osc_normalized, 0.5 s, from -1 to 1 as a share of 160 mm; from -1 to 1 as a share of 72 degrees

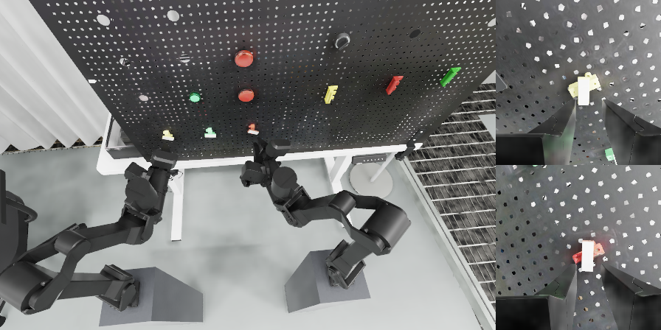R 356 -104 174, 97 25 2, 9 -42 91, 21. L 358 167 180, 99 -12 0, -5 -43 90, 22. Camera -100 -49 836, 50 -2 -86, -9 -100 -2

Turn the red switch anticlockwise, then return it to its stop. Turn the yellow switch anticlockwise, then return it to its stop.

[0.123, 0.010, -0.006, 0.019, -0.006, -0.017, 0.50, 0.138, -0.015, -0.008, -0.008, -0.031, 0.020, 0.49]
